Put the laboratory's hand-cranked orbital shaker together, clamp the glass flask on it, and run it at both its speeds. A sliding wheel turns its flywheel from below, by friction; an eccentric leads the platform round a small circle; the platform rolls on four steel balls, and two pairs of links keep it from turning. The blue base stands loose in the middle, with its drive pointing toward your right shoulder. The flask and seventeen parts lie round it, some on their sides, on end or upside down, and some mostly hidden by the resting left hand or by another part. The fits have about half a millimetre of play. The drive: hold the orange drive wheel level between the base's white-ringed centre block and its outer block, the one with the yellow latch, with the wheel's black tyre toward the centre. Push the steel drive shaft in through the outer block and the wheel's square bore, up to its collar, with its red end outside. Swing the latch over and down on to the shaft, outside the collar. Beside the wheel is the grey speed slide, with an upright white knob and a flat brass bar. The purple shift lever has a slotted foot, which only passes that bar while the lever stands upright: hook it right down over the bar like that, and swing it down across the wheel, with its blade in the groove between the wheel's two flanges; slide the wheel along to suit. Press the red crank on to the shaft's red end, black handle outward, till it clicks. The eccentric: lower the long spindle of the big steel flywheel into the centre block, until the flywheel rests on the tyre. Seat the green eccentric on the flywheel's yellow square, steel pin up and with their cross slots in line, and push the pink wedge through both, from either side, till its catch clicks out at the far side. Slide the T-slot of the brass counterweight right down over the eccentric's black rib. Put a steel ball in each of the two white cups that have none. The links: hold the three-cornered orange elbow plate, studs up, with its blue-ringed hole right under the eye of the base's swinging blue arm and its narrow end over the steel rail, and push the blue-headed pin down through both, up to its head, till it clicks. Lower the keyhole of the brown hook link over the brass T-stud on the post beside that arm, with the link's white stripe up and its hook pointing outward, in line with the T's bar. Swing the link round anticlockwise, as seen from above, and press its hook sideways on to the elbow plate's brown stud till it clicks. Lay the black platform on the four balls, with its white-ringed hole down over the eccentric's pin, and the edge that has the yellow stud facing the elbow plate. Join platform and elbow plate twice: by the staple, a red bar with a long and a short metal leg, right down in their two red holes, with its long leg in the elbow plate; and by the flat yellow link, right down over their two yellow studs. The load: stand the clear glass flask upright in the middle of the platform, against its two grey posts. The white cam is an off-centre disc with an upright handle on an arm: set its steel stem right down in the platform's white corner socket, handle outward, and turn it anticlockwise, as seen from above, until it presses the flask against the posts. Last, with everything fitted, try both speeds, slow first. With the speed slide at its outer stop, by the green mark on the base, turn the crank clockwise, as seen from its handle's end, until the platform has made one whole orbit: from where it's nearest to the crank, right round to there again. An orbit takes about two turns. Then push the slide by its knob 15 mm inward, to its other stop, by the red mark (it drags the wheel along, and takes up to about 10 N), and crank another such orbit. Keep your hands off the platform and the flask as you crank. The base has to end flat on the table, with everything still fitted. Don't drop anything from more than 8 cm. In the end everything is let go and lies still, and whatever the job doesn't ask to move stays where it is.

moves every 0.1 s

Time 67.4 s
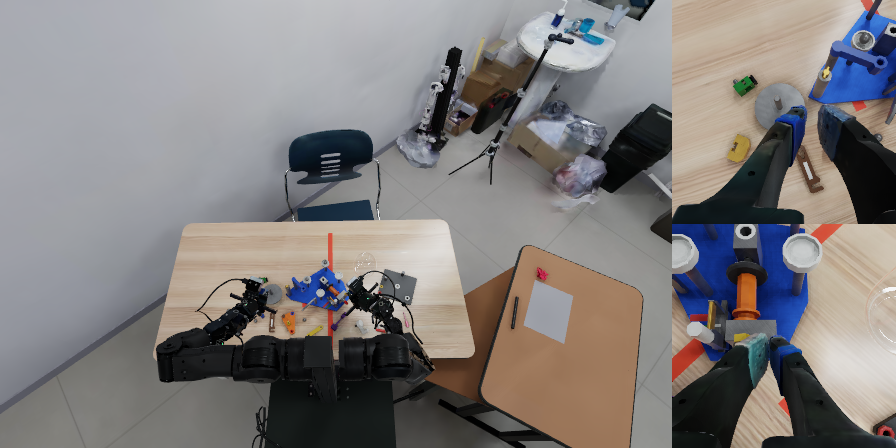C558 R509820374448564556573499568000e557772296 L439790364528564572593500464009e399723294

R490502492
R491503493
R492503494
R493503495
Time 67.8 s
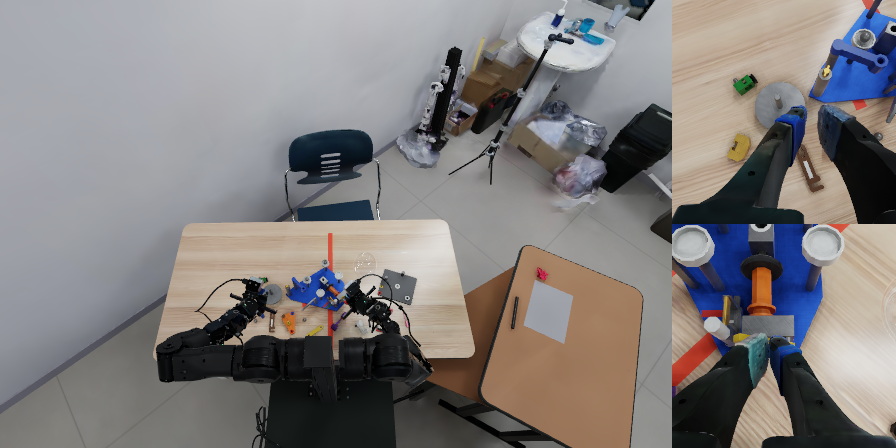C558 R507822371448565556573500568000e556773295 L438790364528564572593500464009e399723294

R493503496
R493504497
R494505497
R496505497
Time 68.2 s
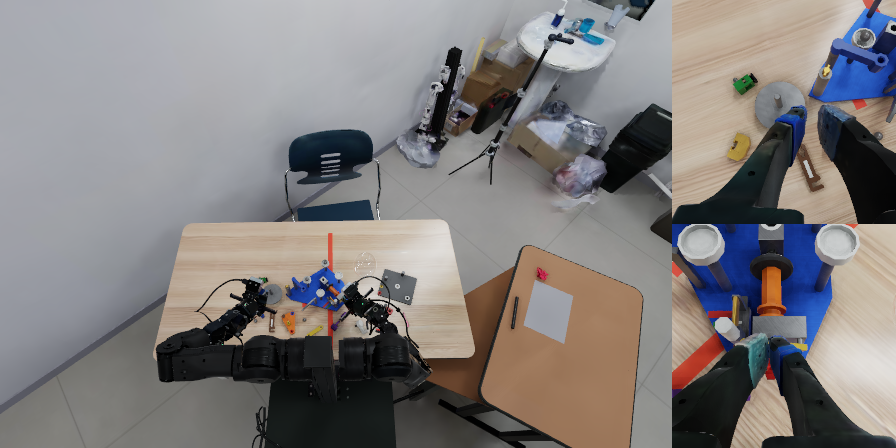C558 R505823370448564556573500569000e556773294 L438790364528564572593500464009e399723294

R497503498
hold
hold
hold
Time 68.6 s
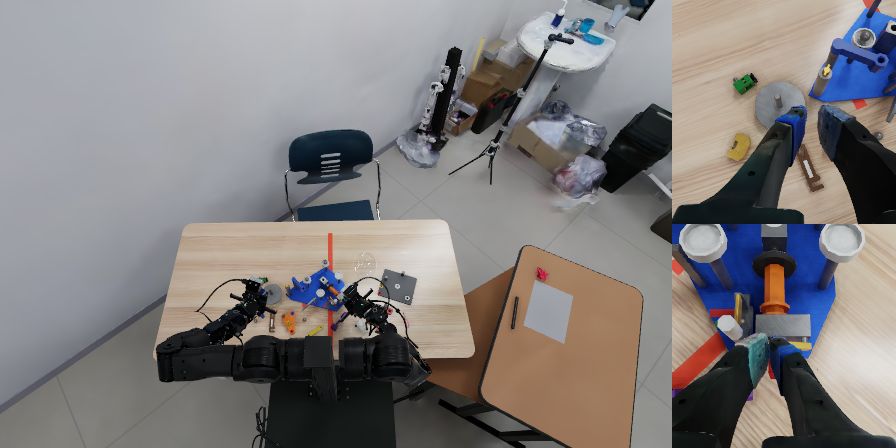C558 R505824370448564556573500569000e555774294 L438790364528564572593500464009e399723294

hold
R499502500
R499504499
R499505499
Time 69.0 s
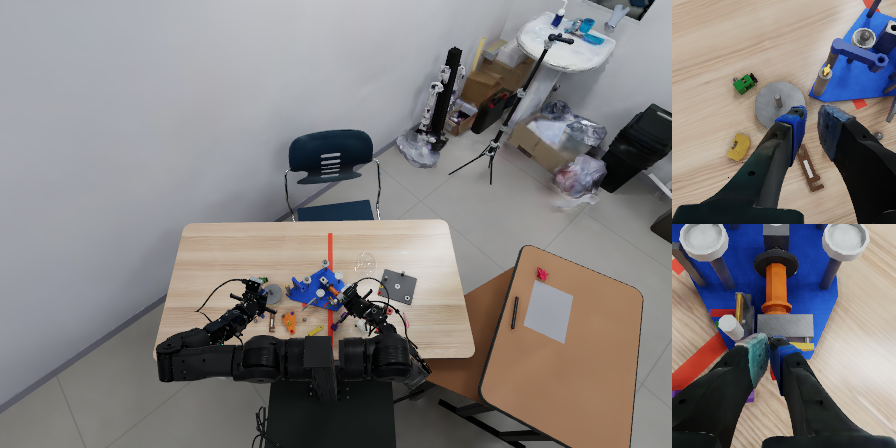C558 R504825369447564556573500569000e555774294 L438790364528564572593500464009e399723294

R499505499
R499505500
R499504501
R499502501
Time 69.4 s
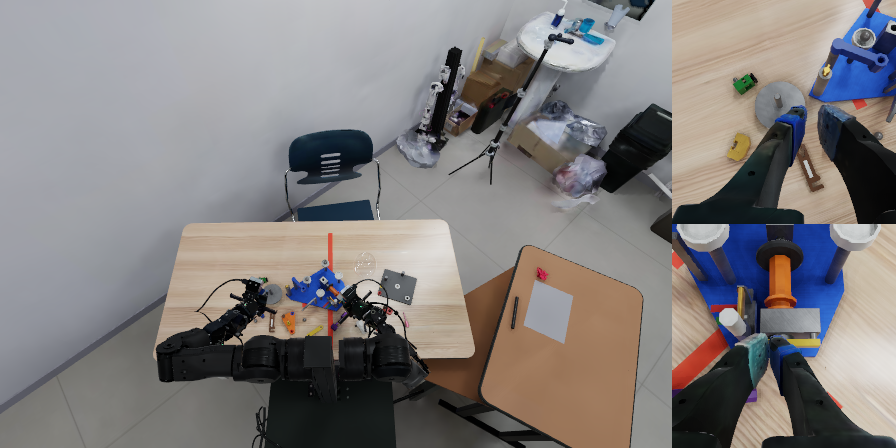C558 R504827369447564556573500569000e554774294 L438790364528564572593500464009e399723294

hold
hold
hold
R506493497501501500500 L501485504501500500500
R511485493 L502471507503500499500
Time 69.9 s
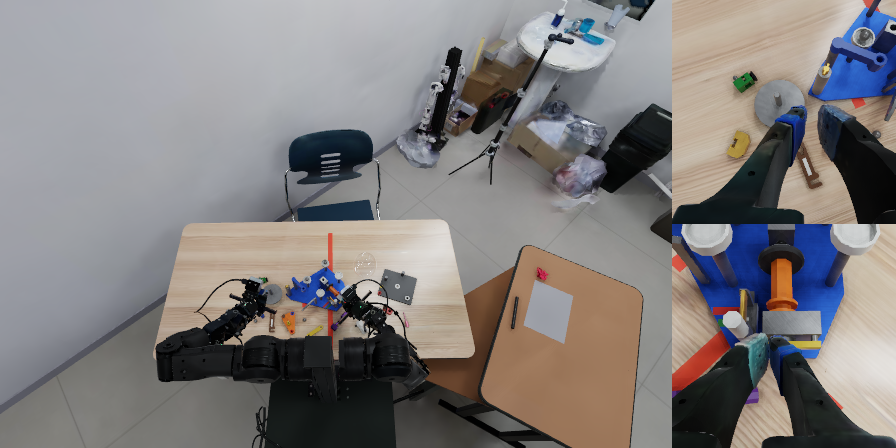C558 R504825368447564556573500569000e555773293 L438788364528565571594499465009e400720294

R513482491500502500500 L502465508504501500500
R521475493500506500500 L500465503502501501500
R527466492500509500500 L499467497499500501500
R531466494501509500500 L498479498
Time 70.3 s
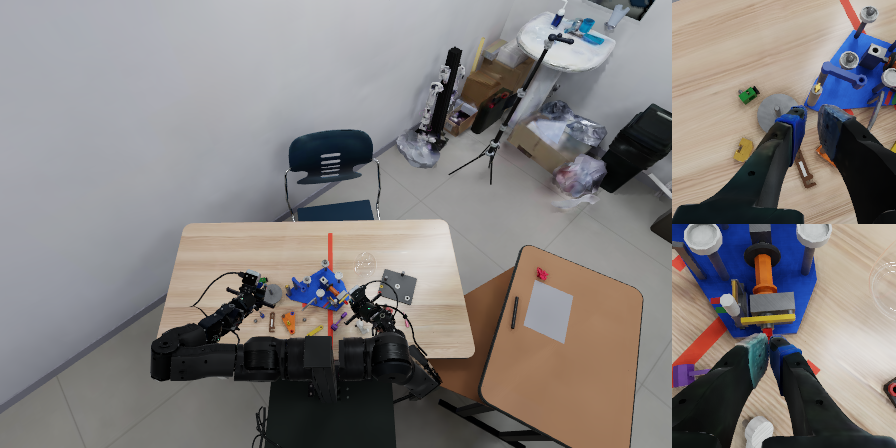C558 R513815365453564561579500562000e561769287 L439776364528563572593499464009e402710292

R528470496501507501500 L497490501
R524477497500506500500 L499497501
R526478497500506500500
R528478496500507500500 Le498507494
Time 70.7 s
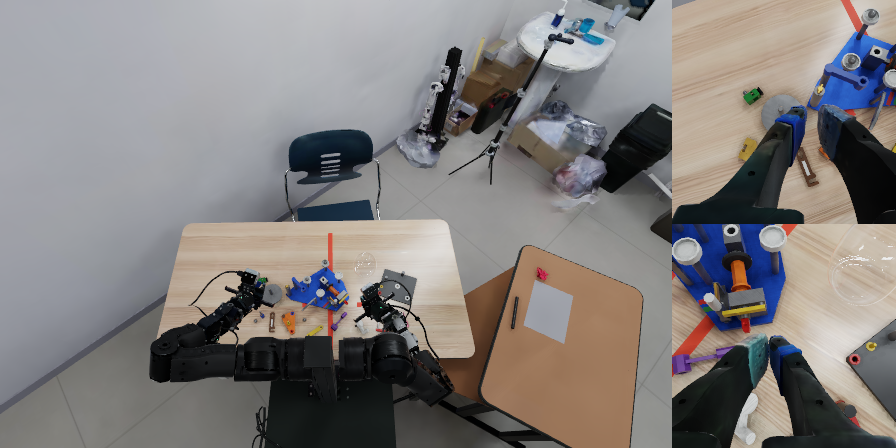C558 R523806364458563565584500554000e567763281 L438775364527564572594500465009e402708291

R529480497500507499500e509486486 Le498509493
R527480497500507500500 L502497503
R527481498500507500500 L502497502
R525483498500506499500
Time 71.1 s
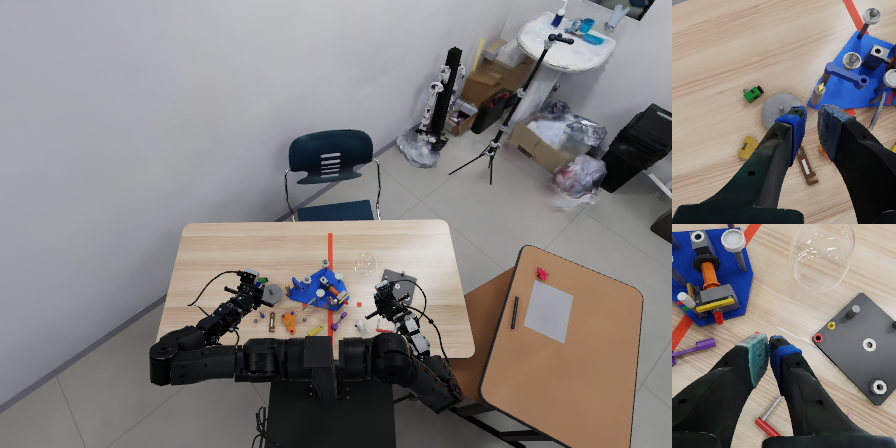C558 R535799363465563569589500545000e570758277 L438775364527564572594499465009e402710290

R516488498500504499500
R513490498500504500500
R512491498500505501500
R513491499500505500500 Le498507495
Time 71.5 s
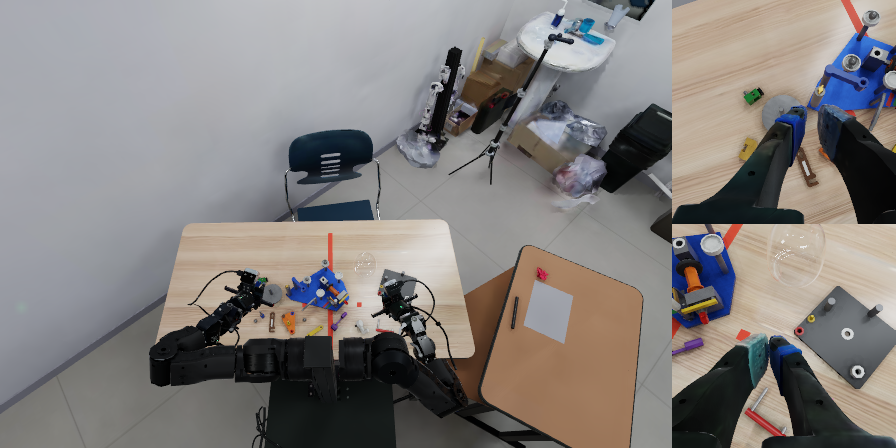C558 R540795363470563572592500538000e571755274 L438775364527564572594500465009e402710290

R509492499500504500500 Le498508495
R507493499 L501498502
R506494499500502500500 L500498502
R506495499500502500500
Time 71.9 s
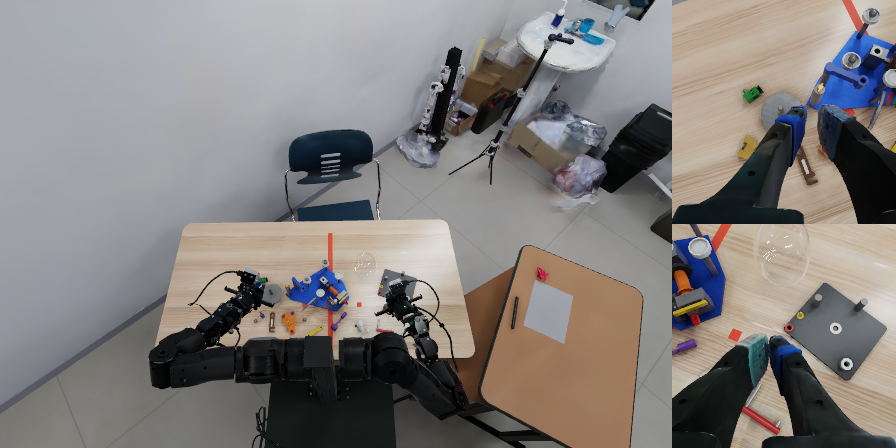C558 R544793363474563573594500534000e571754272 L438775364527564572594499465009e401712289

R505495499500502500500
R505495499500502500500
R503496500
R500497500
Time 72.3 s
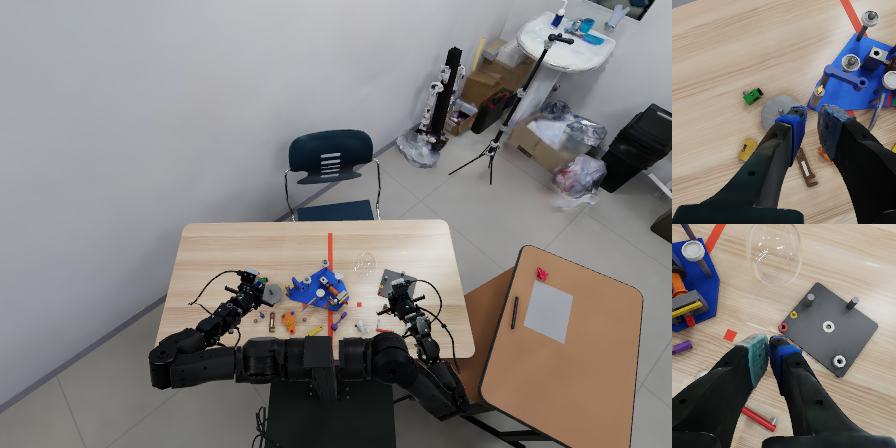C558 R546792363476563574595499532000e571754272 L438775364528563572594499465009e401712288

hold
hold
hold
hold
hold
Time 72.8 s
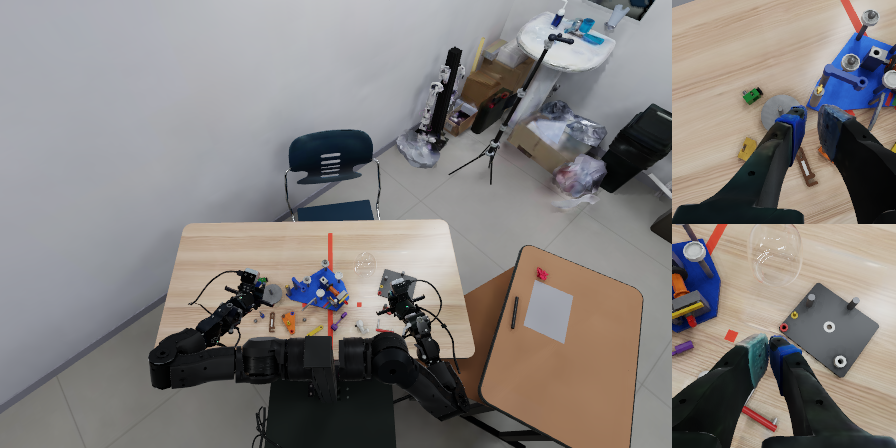C558 R545791362475563574595500532000e571754272 L438775364528563572594499465009e401712288

hold
L501502499e500502501
L504507499498502501500e498507502
L508513499496503501500e496515505
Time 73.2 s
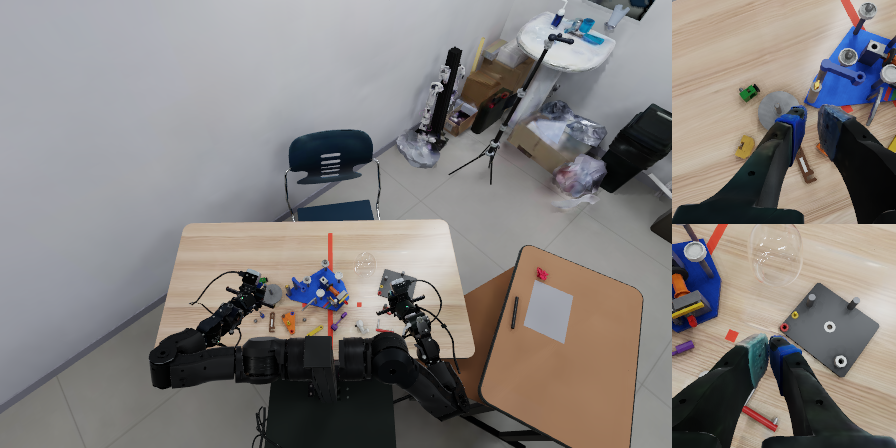C558 R545791362475563574595500532000e571754272 L440777363529565570593499463009e401714289

L514518499495503501500e495522509
L518523498494504502500e495529512
L525526497493505502500e497535515
L530526499493506502500e499540519
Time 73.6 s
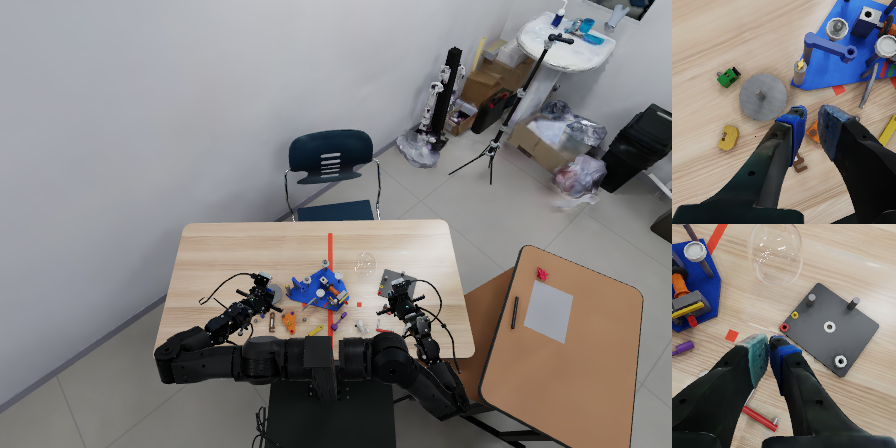C558 R545791362475563574595500532000e571753272 L446787361529574561591499457009e400725294

L537524501494507502500e503544523
L541523499493507502500e508546526
L546523496492508502500e514546529
L549517498494508502500e519545531
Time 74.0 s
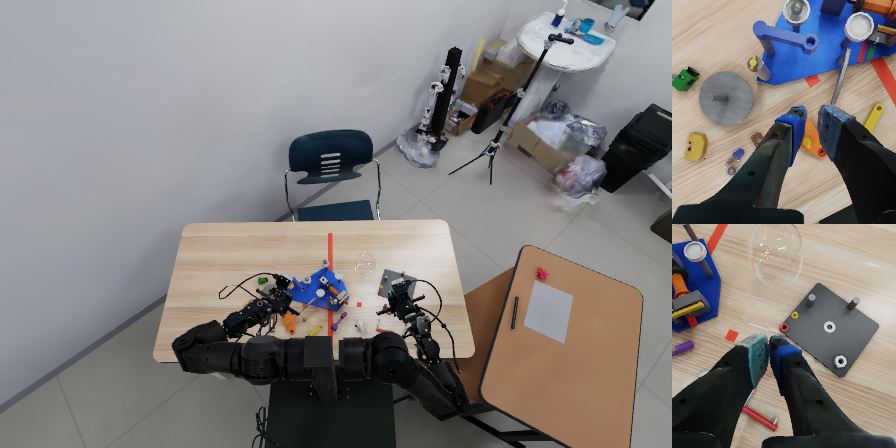C558 R545791362475563574595500532000e571753272 L460796361529582550586500449009e403742304

L552511498495507502500e525542533
L554505497496507502500e530538534
L555500495497507502500e535534533
L554495494498506501500e537529531
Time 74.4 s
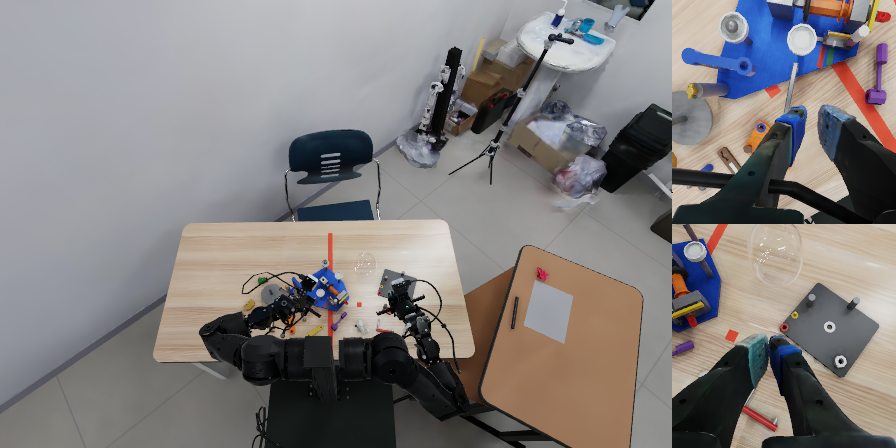C558 R545791362475563574595500532000e571753272 L478799359527586542582502443009e414756316

L552491491498506500500e539523529
L548489490498505499500e538518525
L543488490498505499500e536513522
L538488489499504499500e533509518
